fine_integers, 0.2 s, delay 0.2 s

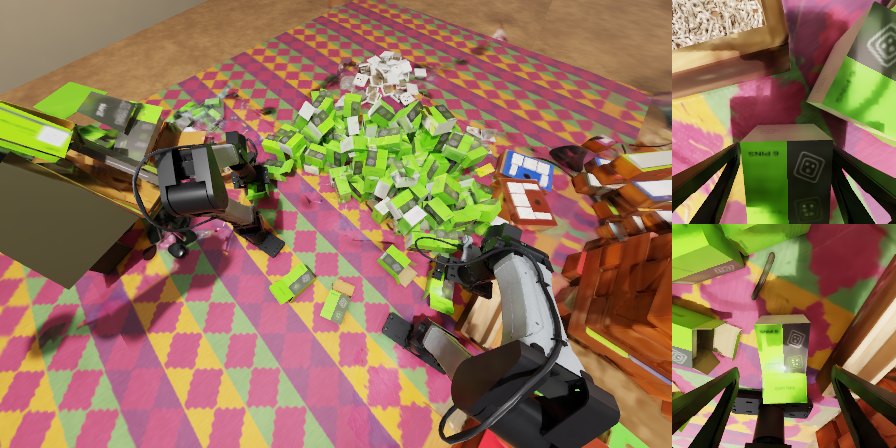R 192 -311 95, -1 0 -100, 17 -98 0, 98. L 170 473 34, 21 22 -95, 72 -69 0, 88. Camera -87 -83 711, 37 24 -90, 54 -84 0
19197,-31085,9515,-31294,-2754,146,9820,16964,47309,3391,-27518,-11671,-4282,8844

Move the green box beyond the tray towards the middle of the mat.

19120,-31084,7356,-31254,-2744,-93,9820,16540,46796,5091,-27501,-11686,-4267,8950
